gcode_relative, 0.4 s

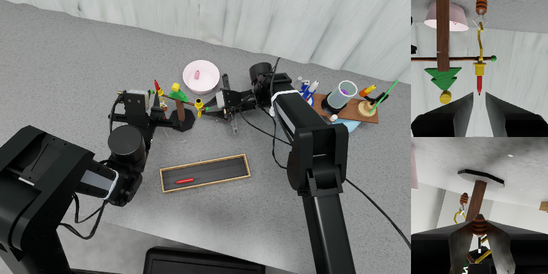R 476 41 67, -20 93 -30, -92 -28 -26, 16. L 448 168 174, 99 -4 -14, 3 100 -6, 18. Camera 133 12 743, 36 2 -93, 11 -99 2

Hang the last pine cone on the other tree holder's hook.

T1 G91 G1 X-6.7 Y1.4 Z-7.1 A0.0 B0.0 C0.0 S0.0
T2 G91 G1 X0.0 Y0.0 Z0.0 A0.0 B0.0 C0.0 S17.1
